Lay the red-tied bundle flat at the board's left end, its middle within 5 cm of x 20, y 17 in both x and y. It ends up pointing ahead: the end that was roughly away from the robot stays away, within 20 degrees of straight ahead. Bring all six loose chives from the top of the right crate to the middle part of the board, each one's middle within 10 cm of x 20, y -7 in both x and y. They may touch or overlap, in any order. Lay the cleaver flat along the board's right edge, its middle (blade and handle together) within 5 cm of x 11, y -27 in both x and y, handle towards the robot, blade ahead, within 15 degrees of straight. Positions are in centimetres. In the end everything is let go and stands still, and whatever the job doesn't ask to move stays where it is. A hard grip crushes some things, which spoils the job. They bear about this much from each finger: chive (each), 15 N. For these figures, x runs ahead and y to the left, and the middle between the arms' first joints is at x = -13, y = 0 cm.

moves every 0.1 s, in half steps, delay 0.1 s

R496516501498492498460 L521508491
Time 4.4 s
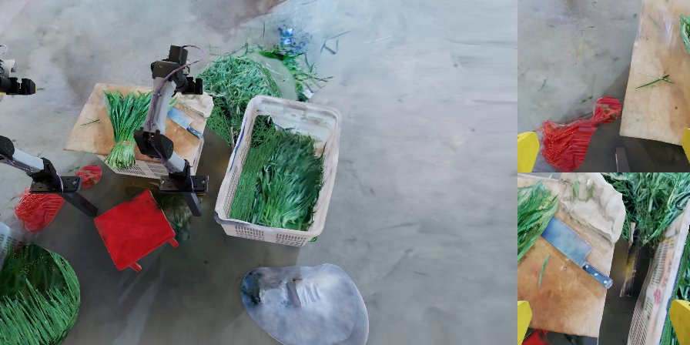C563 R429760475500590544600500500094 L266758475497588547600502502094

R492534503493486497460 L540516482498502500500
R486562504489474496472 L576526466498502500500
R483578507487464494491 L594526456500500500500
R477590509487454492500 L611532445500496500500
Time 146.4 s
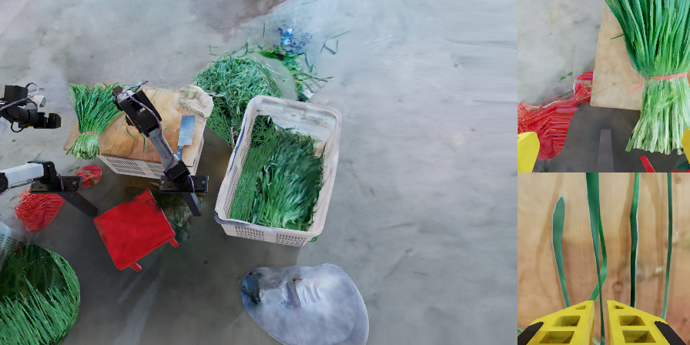C563 R365828481500598518600500500008 L281787455500591541600500499094

R500500498500500500514
R501478496500500500508
R503458493
R512424488
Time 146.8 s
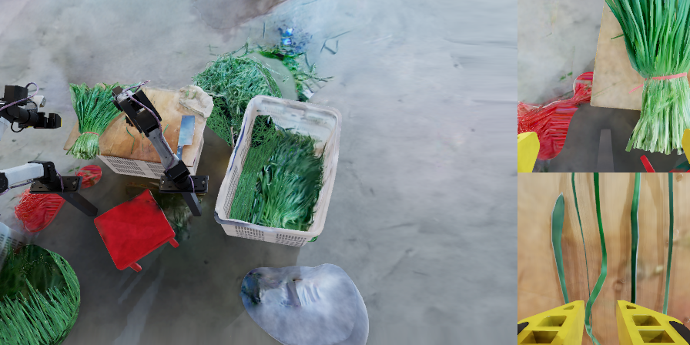C563 R365828480501598518600499500021 L281787455500591541600500499094

R518388487
R538362484507500505500
R562358479509500505500
R598378467506500501540
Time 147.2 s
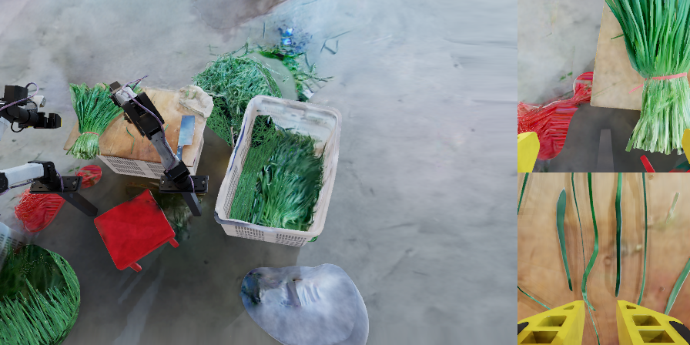C563 R369813477500598519600500500021 L281787455500591541600500499094

R624398463504500497540
R627420457501498496540
R620434452499494496533
R591450458499490496523
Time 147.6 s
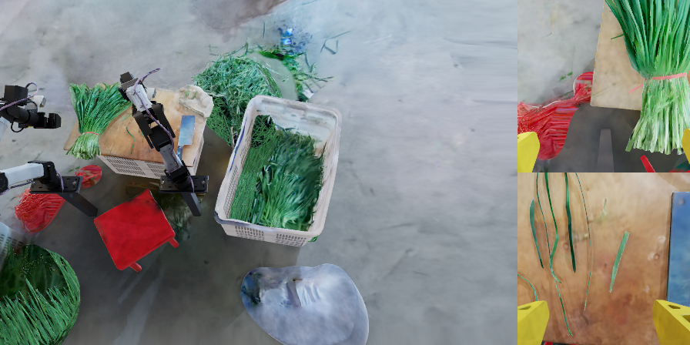C563 R385800474500597524600501496078 L281787455500591541600500499094

R568460466500490498507
R535476475498490500500
R515488482496490501500
R506492487496492503500
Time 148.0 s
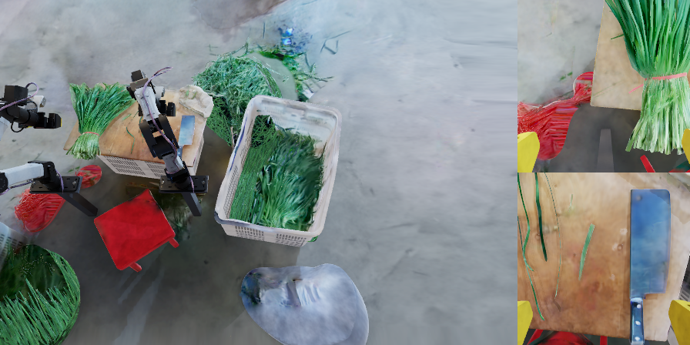C563 R396795471502597524600498498093 L281787455500591541600500499094

R502492490499494504500
R503492491
R501492492
R501492492
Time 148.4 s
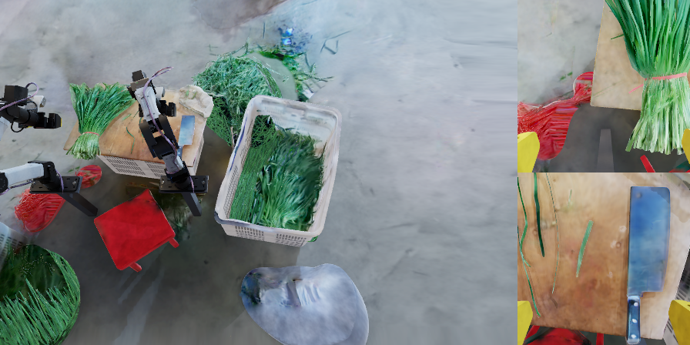C563 R396795470501597523600498500093 L281787455500591541600500499094

R499492494
R500496498
hold
hold
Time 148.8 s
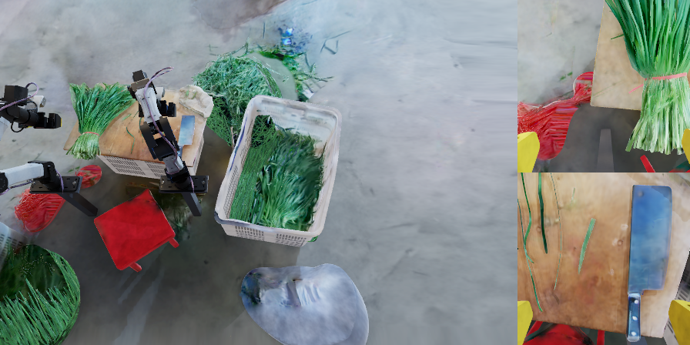C563 R396794469500597524600500501093 L281787455500591541600500499094

hold
hold
hold
hold
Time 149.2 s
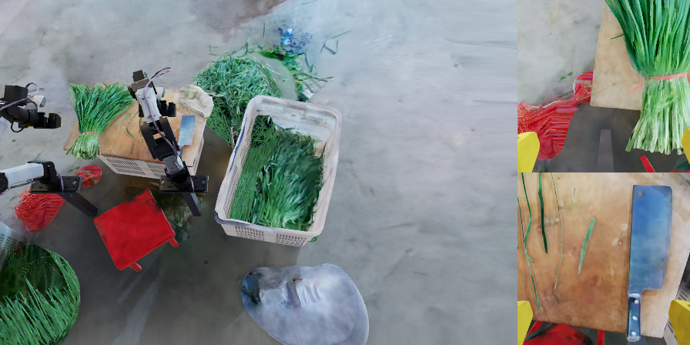C563 R396794469500597524600500501093 L281787455500591541600500499094

hold
hold
hold
hold
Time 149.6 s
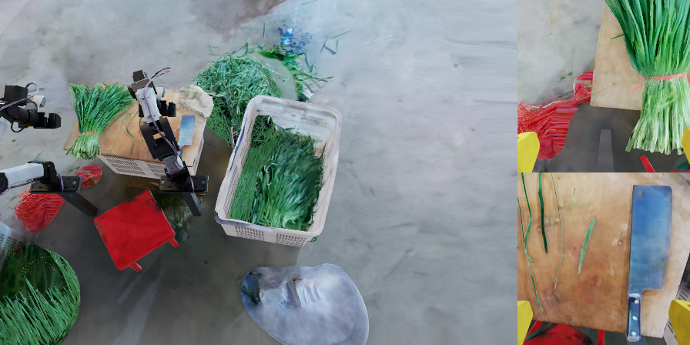C563 R396794469500597524600500501093 L281787455500591541600500499094

hold
hold
hold
hold
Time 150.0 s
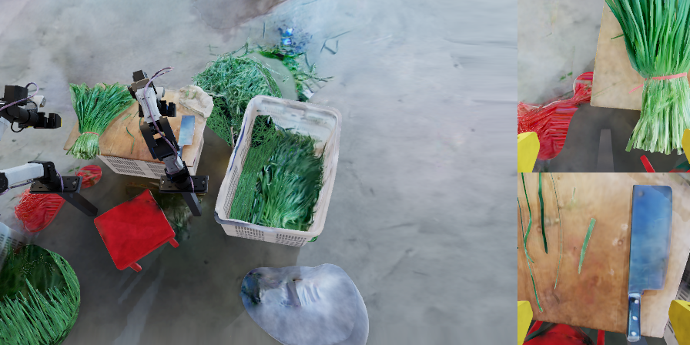C563 R396794469500597524600500501093 L281787455500591541600500499094

done
